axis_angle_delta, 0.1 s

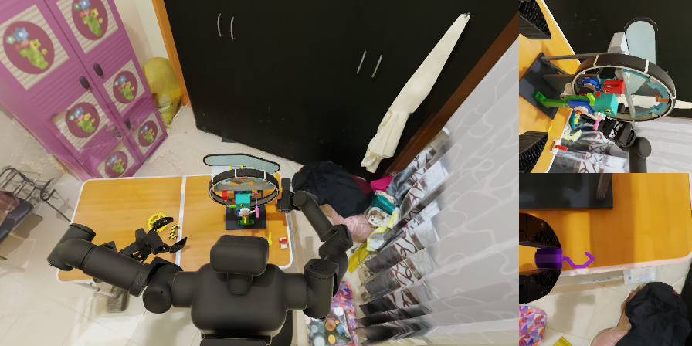R 511 -182 83, 27 0 -96, 0 -100 0, 25. L 301 282 325, 63 -73 -28, -76 -65 0, 105. Camera -142 -42 1521, 52 -1 -85, 2 -100 2

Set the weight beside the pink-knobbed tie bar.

right position: -0.4 -1.1 0.7; rotation: 0.18 -0.98 0.10 4.4; gripper: 0.0
left position: 0.0 0.0 0.0
